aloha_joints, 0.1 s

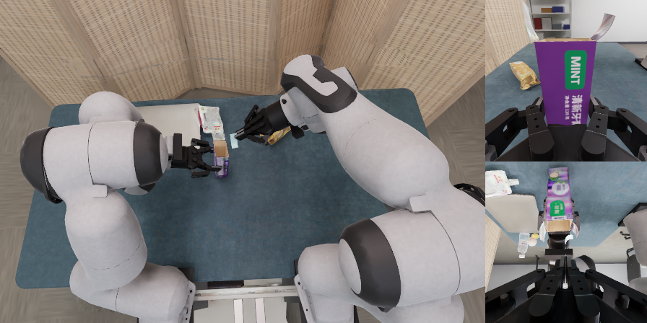R joints -4 -15 11 -147 66 112 10, 388 -18 288, -8 82 -57, -100 -8 3, 1. L joints -18 21 22 -144 -85 101 119, 396 66 108, 1 -95 -33, -100 -1 -1, 53. Camera -44 -3 1078, 40 -2 -92, -7 -100 -1
[-0.308, 0.367, 0.383, -2.516, -1.481, 1.754, 2.081, 0.63, -0.062, -0.262, 0.191, -2.563, 1.153, 1.947, 0.178, 0.01]

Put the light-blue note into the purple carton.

[-0.308, 0.366, 0.383, -2.517, -1.481, 1.755, 2.081, 0.62, -0.025, -0.162, 0.201, -2.500, 1.205, 1.944, 0.083, 0.00]
